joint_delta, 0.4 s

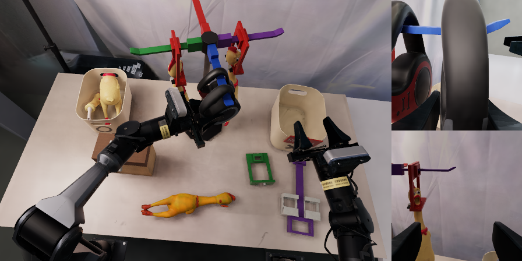R joints -9 57 -40 -56 -27 54, 337 -264 411, 97 24 6, 24 -97 1, 68. L joints -25 97 -71 68 -47 -64, 372 -25 383, 42 -91 1, -91 -42 1, 36. Camera 53 10 902, 44 2 -90, 9 -100 2

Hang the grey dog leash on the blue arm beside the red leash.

R606460498636636372501 L507491511510495495526
